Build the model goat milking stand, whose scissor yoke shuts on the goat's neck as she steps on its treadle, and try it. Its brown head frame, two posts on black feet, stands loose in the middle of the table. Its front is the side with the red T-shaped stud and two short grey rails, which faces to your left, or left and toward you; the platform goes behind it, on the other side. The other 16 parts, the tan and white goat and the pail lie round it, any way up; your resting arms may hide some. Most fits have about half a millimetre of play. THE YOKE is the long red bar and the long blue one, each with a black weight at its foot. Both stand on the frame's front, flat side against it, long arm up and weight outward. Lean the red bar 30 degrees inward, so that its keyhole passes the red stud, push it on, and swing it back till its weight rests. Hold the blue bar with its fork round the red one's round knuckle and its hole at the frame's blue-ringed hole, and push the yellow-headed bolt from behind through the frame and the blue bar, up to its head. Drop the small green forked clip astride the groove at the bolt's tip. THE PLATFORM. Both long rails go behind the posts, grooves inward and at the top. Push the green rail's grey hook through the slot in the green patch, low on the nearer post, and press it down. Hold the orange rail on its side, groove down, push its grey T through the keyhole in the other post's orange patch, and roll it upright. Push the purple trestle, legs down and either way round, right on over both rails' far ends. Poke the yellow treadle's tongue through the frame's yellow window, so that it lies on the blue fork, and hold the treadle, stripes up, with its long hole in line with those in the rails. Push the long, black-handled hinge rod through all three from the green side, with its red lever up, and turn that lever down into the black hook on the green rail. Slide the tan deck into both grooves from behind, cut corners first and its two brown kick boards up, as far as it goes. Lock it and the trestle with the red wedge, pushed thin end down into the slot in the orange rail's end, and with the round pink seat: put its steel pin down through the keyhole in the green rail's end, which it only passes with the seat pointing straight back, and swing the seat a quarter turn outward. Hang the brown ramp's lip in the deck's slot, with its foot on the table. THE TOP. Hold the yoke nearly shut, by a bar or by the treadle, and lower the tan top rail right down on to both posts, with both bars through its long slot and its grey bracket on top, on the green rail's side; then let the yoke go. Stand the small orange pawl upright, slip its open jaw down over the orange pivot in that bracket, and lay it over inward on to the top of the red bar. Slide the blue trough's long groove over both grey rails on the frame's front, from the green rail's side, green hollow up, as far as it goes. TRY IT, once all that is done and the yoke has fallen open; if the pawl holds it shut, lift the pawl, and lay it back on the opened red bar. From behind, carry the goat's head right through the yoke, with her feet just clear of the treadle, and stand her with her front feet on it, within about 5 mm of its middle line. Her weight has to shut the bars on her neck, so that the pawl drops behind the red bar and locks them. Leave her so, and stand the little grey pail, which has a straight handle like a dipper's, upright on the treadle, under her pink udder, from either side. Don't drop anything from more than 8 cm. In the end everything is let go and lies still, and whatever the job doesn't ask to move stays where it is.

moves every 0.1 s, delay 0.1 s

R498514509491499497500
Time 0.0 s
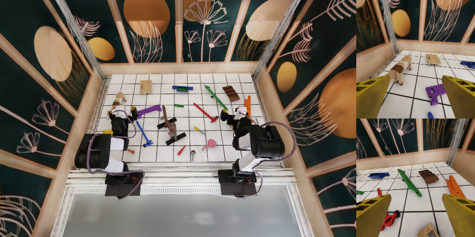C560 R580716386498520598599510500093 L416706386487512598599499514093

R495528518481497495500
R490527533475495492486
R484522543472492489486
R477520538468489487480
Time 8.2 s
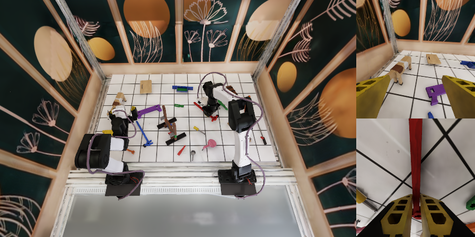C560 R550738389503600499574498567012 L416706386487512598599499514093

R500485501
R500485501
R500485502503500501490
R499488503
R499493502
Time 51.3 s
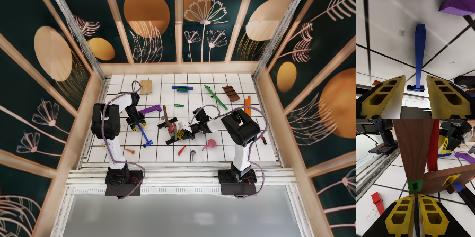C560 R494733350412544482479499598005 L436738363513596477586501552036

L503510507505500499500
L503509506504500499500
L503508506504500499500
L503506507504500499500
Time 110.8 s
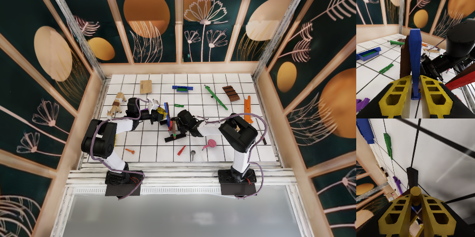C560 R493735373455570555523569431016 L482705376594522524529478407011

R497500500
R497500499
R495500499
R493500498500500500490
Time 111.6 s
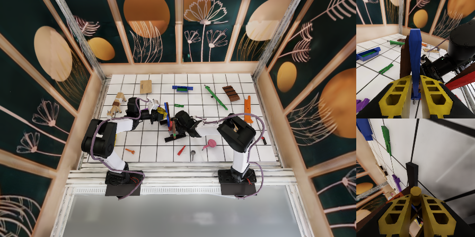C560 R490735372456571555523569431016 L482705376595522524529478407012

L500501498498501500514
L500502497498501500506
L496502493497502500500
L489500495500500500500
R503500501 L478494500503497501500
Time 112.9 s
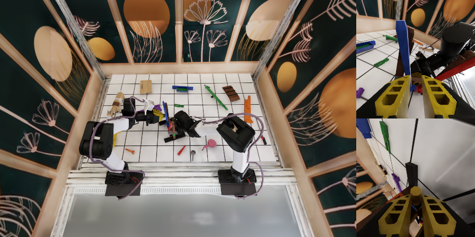C560 R489735372455570555523568431016 L477705372596521518524468408017

R503500501 L494497506507496502500
R503500501 L495501506504496502500
R503500501 L497502505503497502500
R503500501 L498501503
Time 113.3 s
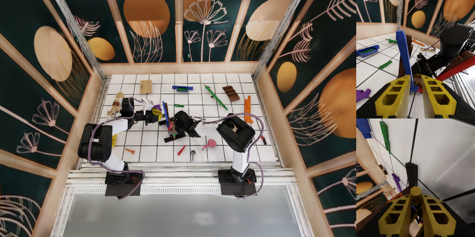C560 R489735372455570555523568431016 L476703372596521521526474407017

R503500500 L499500502
R502500500
hold
hold
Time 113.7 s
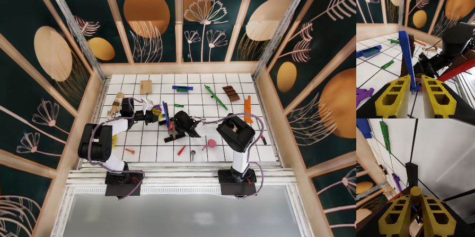C560 R489735372455570555523569431016 L476704373595522523528476407017

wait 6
R501500499500500500515 L490505498496498503500
R501500499500500500515 L479511496492497507500
R502501499500500500513 L462511501484487514500
R501500500500500500500 L451508507477478519500
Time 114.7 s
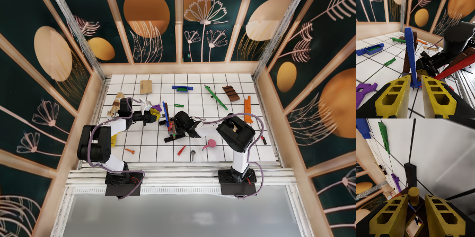C560 R490736371455571554523568431029 L471705373593526526532475409017

R504495496 L448501504472471522500
R508490492500500499500 L447501496467468523500
R510486489 L448502484465466523500
R512486487 L446503477464464522500
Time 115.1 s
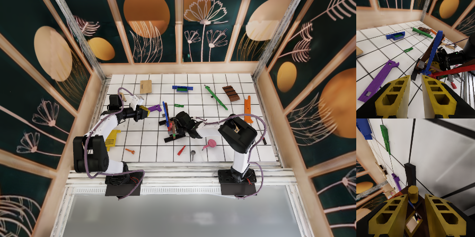C560 R491734370454570555522569431030 L455701378575549544561471426017

R515493484497501496500 L444501467465461522500
R518499481495501494500 L442497461468460523500
R523497475494500491500 L440490454472459523500
R528494469493500489500 L438485449475458524500
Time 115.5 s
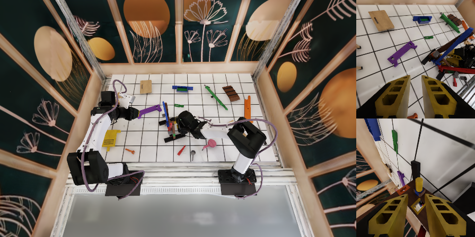C560 R493728368453568556521570432030 L440698373549572550585473456017

R532476463495496487500 L442481450481460523500
R535463459498493486500 L447478453485464521500
R531455469501483479500 L461482464490473515500
R524454480504475472500 L473484474494480510500
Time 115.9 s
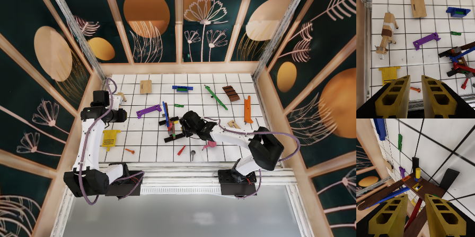C560 R501714358453570553526569432030 L422689360509586551600493494017

R510465501507468468505 L485491485497488505500
R502476512508462466505 L493494493498493502500
R502496521508460465500 L496495497499496501500
R500511524507457463500 L497496498499496500500
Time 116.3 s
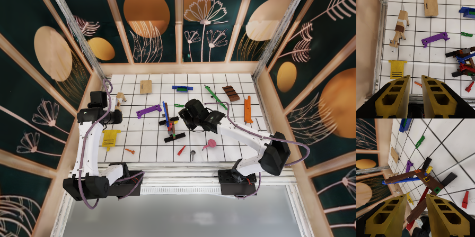C560 R502696359453572551551569449034 L418687356500586550600498503017

R501518524507455465500 L497496498499496500500
R501517525507453468500 L497496498498496500500
R502517526508452471500 L497496498498496501500
R503519527507450473500 L497496498499496501500
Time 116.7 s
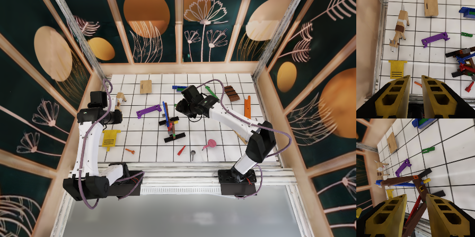C560 R502696370459581542583552481034 L418687356500586550600498504017

R505522527507449475505 L497498499498497500500
R506525527506448477505 L498501499
R509528526506448479500
R511530525506447481500 L500503500
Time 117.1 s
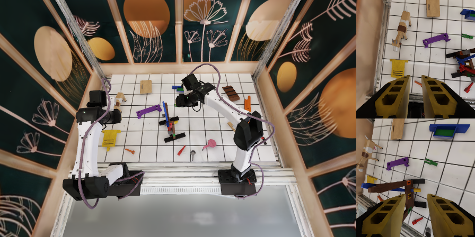C560 R503698384461586533590530531038 L417685356498587550600498507017

R514532524506446484500 L500502500
R516534523505446486500
R519534525507445489500
R521534526508445491500
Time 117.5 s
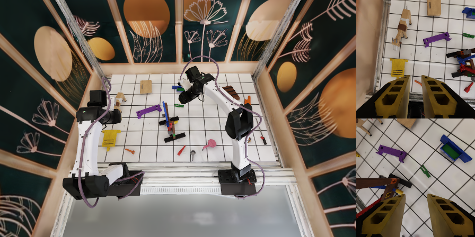C560 R507704397461589524569512571038 L417685356498587549600498507017

R518542529510449493500
R514550532512454495500
R499563521506470497500
R486570513501485499500
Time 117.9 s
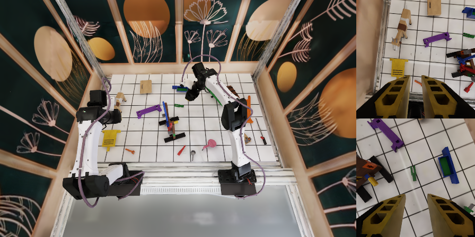C560 R513711409458589519537497593038 L417685356498587549600498507017

R481563501497492500500
R483557491493495499500
R485542489493495499500
R489530491494496500500
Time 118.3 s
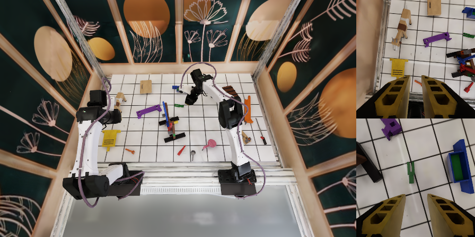C560 R512727412459590516527495596038 L417685356498587549600498507017

R493524494495497500500
R496523494494497500500
R496524493494497500500
R496524492494497499500
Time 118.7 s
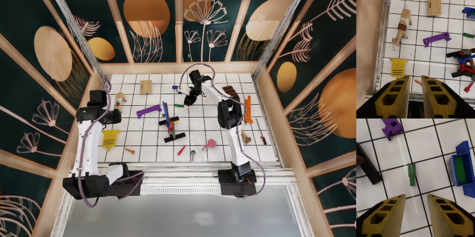C560 R510728412458590516526495597038 L417685356498587549600498507017

R497520493494498499500
R497512494496498500500
R497502496
R498497497
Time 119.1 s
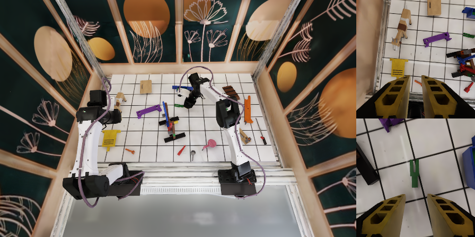C560 R510734410459590511524500597038 L417685356498587549600498507017

R499496498
R500496499
R500497500
R500496500
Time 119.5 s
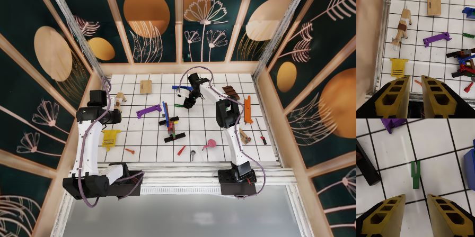C560 R509734410458590510523500597039 L417685356498587549600498507017

R501498500
hold
hold
hold
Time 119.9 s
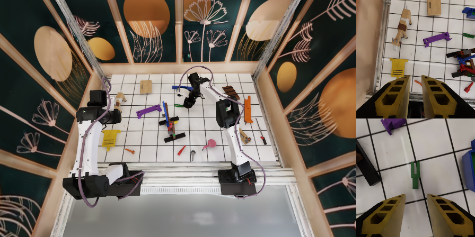C560 R509734410458590510523500597039 L417685356498587549600498507017

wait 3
R495502502502500499500
R491505504
R488511505
R488518506
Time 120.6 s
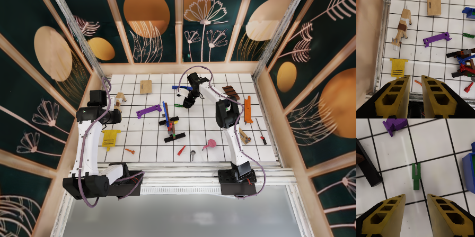C560 R507733410457590510522499597039 L417685356498587549600498507017

R494523503
R497522504500503498500
R498517506501503499500
R498516508502503499500
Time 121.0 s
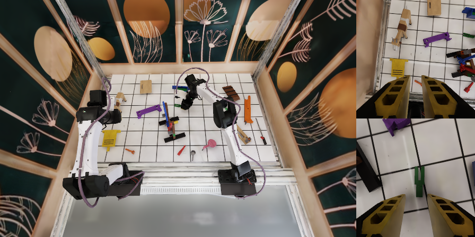C560 R505737409458590508521501598039 L417685356498587549600498507017

R498517506502503499500
R498518505501502498500
R499515505501502498500
R501515504501502498500
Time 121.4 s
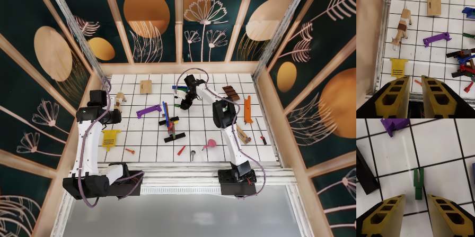C560 R504738410457590509521500598039 L417685356498587549600498507017

R501512506501503498500
R501510506502503499500
R501510506502503499500
R501510506502503499500
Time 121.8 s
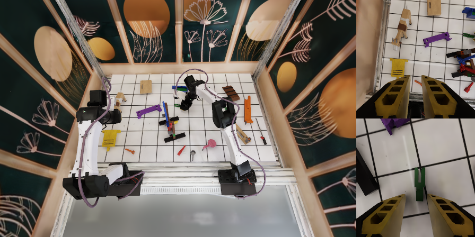C560 R504739409458590508521501598039 L417685356498587549600498507017

R502510504501502498500
R503510502
R502508500
R502504500
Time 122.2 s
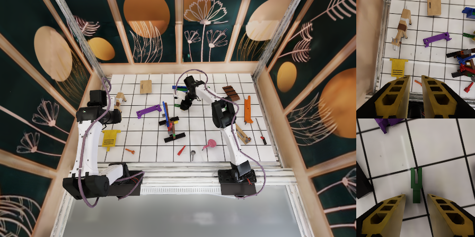C560 R504740411458590510523499597039 L417685356498587549600498507017

hold
hold
hold
R500499499500500500461
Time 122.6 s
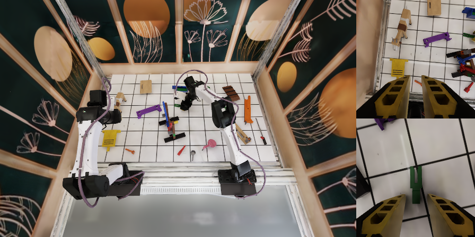C560 R504741411459591510523499597039 L417685356498587549600498507017

R500500499500500500461
R500499499500500500485
R500499499500500500488
R500499499500500500488
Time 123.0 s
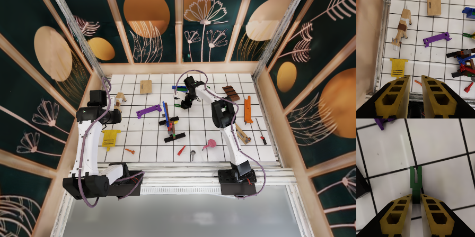C560 R504742411459591510523499597013 L417685356498587549600498507017

R500499499500500500488
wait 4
R502494496498500499490
R503490493497500499490
R502479496498500499490
R499467501501500501490
R499468501
R498470503
R499475502
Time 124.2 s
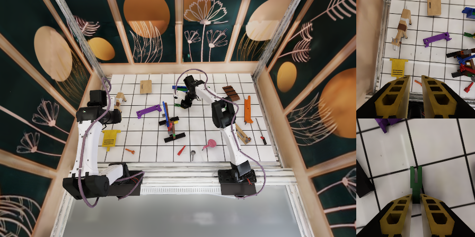C560 R504740410460591510523500597013 L417685356498587549600498507017

R499475502
R499475503
R499474504
R499477504
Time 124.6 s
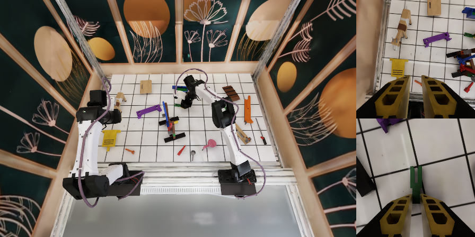C560 R504739410460591509523500597013 L417685356498587549600498507017

R499481502
R500487500
R500491501
R500494501
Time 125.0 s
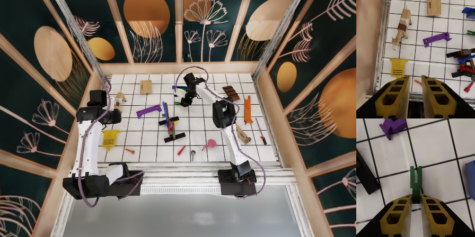C560 R504735411459591510523499597013 L417685356498587549600498507017

R500498501
hold
hold
hold
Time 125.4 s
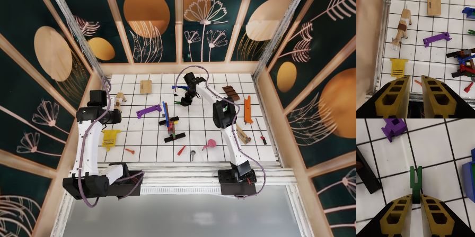C560 R504733411459591511523499597013 L417685356498587549600498507017

hold
R501488498499499499490 L487496497499495500500
R502474496498498497490 L475491493497489500500
R482454503511491500490 L455482488496480500500
R463447509522484502490 L444477482495475499500
R451451502527479501490 L441476476496474499500
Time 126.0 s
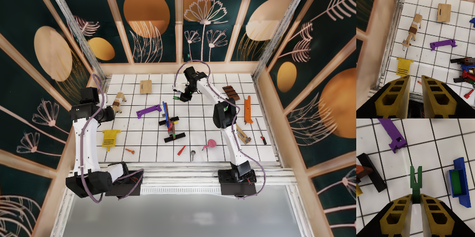C560 R501721413457589516521492598013 L406680356490587549597499523017

R444445500531477501490 L445478473496475499500
R446440498531479502490 L461485476496482499500
R450433499532482504490 L473491481497488498500
R453433495531485505490 L488499487497495498500
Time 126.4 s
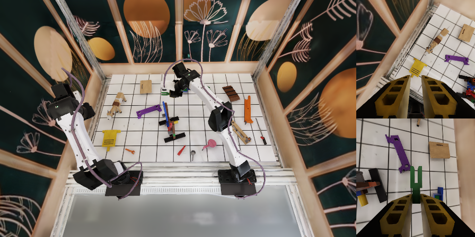C560 R485706411450583525501471596013 L388671351475585546587499549017

R454438488528488505490 L497502491497498498500
R451443479523491507490 L504504496497501498500
R447443474520493510490 L504504497497502498500
R445457464511498511490 L504504497497502498500
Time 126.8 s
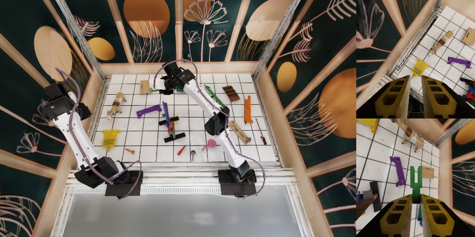C560 R470688405441573535489450586013 L384669348472586544584499555017

R444469458504503511490 L503504496497501498500
R447496454493508509490 L504504496498502498500
R449514453486512507490 L503503497
R457537456480515503490 L503502498
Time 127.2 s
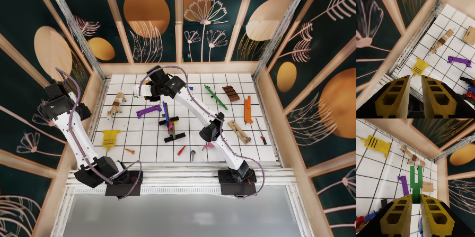C560 R451677385433567533489447584013 L384670348473586543584499554017

R462553459476517499490 L502502499
R469569461474519495490
R473575461474521493490
R479589460474522489490
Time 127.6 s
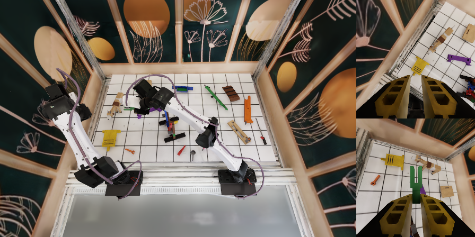C560 R440686367436573524500468595013 L385670348475587542585499553017

R481590460475523488490
R484590464479523489490
R486589467481523490490
R492595479487518490490
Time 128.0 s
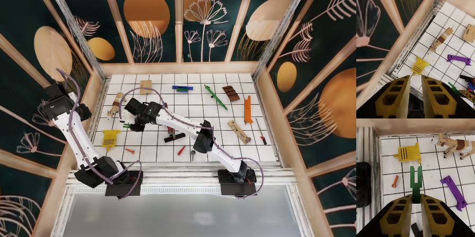C560 R437707350449585513514494599013 L385670348475587543585499553017

R493590491493513494490
R495578503498508496490
R496564508501504498490
R493544509503502500490
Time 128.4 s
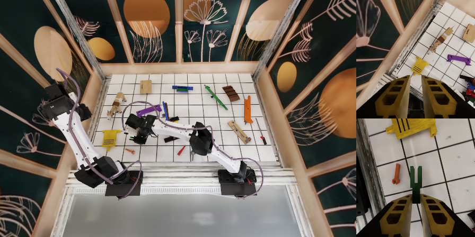C560 R440728342460591507524503597013 L385670348475587543585499553017

R494538509503502499490
R496535508503502498490
R496536508502502498490
R498538507502502497490
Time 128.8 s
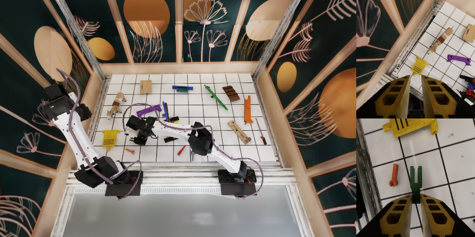C560 R439731343458591508525503597013 L385670348475587543585499553017

R499540507502502497490
R500542507502502496490
R500542506502502496490
R499539507502502497490
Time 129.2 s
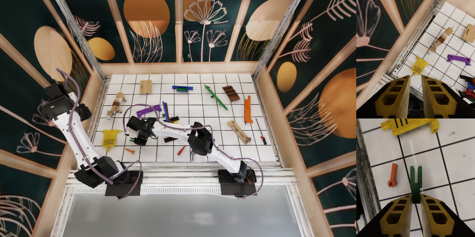C560 R439733342458591508525503597013 L385670348475587543585499553017

R500539506502502496490
R500538506502502496490
R500536507502502496490
R500536507502501496490
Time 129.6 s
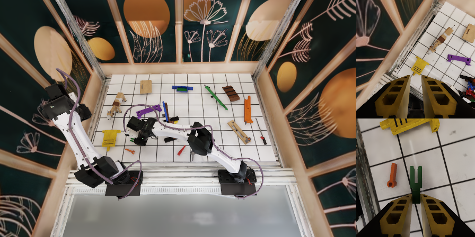C560 R439733342458591508525503597013 L385671348475587542585499553017

R500536507502501496490
R501533505501501496490
R501523503501501497490
R500510502
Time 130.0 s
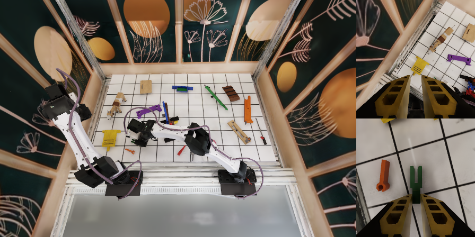C560 R439741343461592509526502597013 L385671348475587542585499553017

R500503501
R501503501
R502503500
R502503499
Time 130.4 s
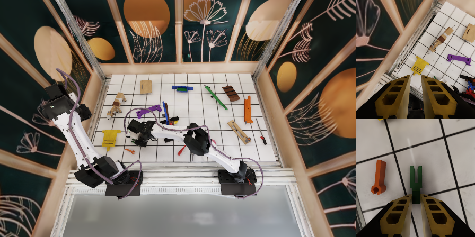C560 R439742344461591510526501597013 L385671348475587542585499553017

R502503499
R502503499
R502503499
R502502499
R502502499
R502503499
R502503499499500499514
R502502499499500499511
R502502499500500499509
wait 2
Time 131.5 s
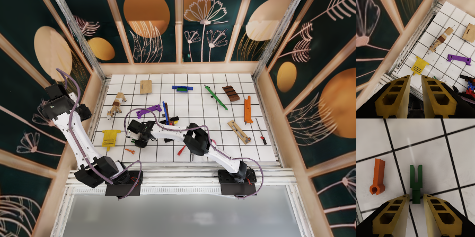C560 R439742344461592510526501597024 L385671348475587542585499553017

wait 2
R502500500
R505495499499500499500
R509490498
R511483497
R514476495499500498500
R512467496
R511459496500500500500
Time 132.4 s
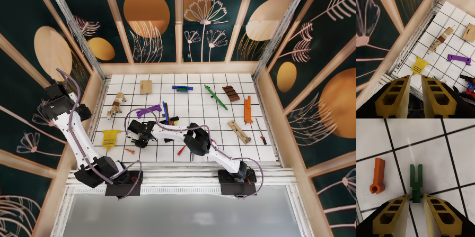C560 R440742344461592510526501597024 L385671348475587542585499553017

R510459497
R506460498
R502460500501500504500
R500460501502500505500
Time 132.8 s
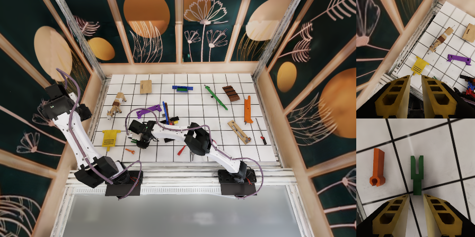C560 R443742343465593508526501597024 L385671348475587542585499553017

R500460501502500505500
R500460501502500505500
R498462501502500505500
R497470501502500505500
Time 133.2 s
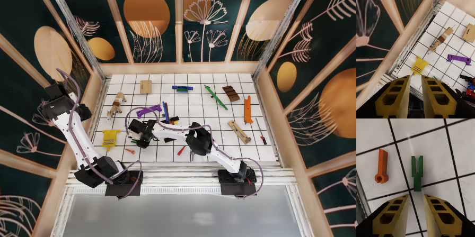C560 R444740342465593508526501597024 L385671348475587542585499553017

R497483501501499503500
R498494501
hold
R498500501
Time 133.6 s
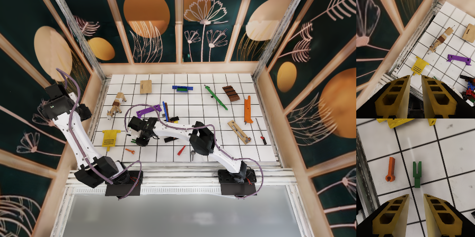C560 R443732342462592509526501597024 L385671348475587542585499553017

R497500502
R497500502
R497501502
R499503501
